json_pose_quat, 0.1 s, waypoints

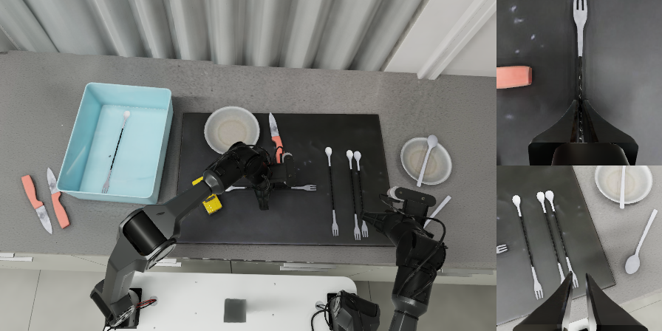R 202 -355 130, 48 -14 -86, -30 -95 -1, 14. L 304 -82 27, 3 -33 -94, -100 -4 -2, 3. Camera 0 -1 921, 38 -2 -93, 3 -100 3
{"right": {"position": [0.202, -0.355, 0.130], "rotation": [0.036, 0.954, -0.147, 0.258], "gripper": 0.014}, "left": {"position": [0.304, -0.082, 0.027], "rotation": [0.111, 0.710, -0.683, 0.128], "gripper": 0.003}}

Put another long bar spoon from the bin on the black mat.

{"right": {"position": [0.203, -0.355, 0.130], "rotation": [0.035, 0.955, -0.150, 0.255], "gripper": 0.015}, "left": {"position": [0.293, -0.087, 0.013], "rotation": [0.120, 0.706, -0.687, 0.119], "gripper": 0.000}}
